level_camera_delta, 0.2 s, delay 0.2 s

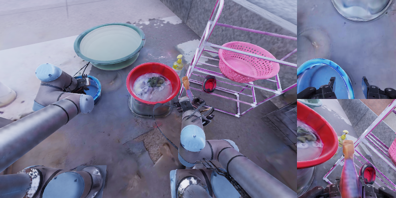R 241 541 318, 30 51 81, 82 -56 5, 36. L -398 624 408, -1 95 30, 24 30 -92, 52. Camera 907, 1 86 51, 100 -1 0

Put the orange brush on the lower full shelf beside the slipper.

R670551502510568532464 L403596501485476503499
